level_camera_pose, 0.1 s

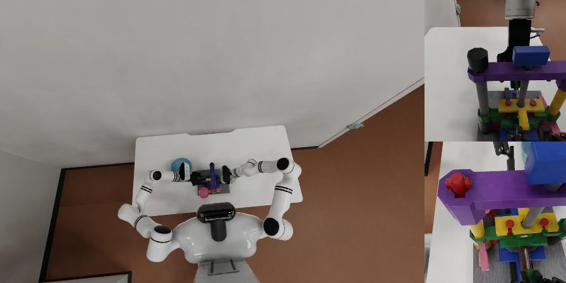R 63 1275 222, -39 92 -4, -8 1 100, 10. L -82 1222 212, 72 69 6, 8 -1 -100, 25. Camera 1396, -1 93 36, 100 1 0
R516819305461592496492501600010 L479805303572569506508499400025

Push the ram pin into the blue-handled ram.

R514819306458590496491501600000 L479805303572569506508499400026
